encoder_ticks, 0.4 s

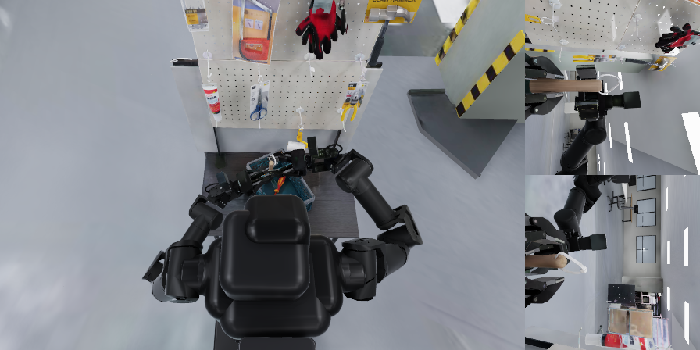R joints -27 -44 25 -122 -49 35 50, 393 -16 479, -1 98 -17, 100 1 0, 45. L joints -1 25 -26 -110 36 -8 -41, 393 -13 429, 28 -90 34, -96 -30 0, 18. Camera -164 39 1457, 47 -2 -88, -2 -100 1
1735,1548,2332,658,1489,2443,2618,45,2040,2336,1749,791,2455,1952,1582,18

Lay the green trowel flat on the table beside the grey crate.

1772,1482,2269,671,1458,2407,2677,60,2050,2352,1765,794,2473,1947,1568,3
